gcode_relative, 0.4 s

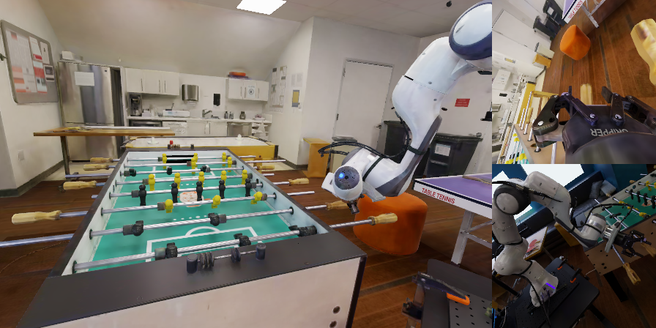R 479 -416 113, 13 -86 -50, -57 34 -74, 72. Camera 263 575 481, 60 -76 -26, -78 -63 6

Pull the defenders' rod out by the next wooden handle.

G91 G1 X18.4 Y-11.0 Z-20.2 A0.0 B0.0 C0.0 S72.0
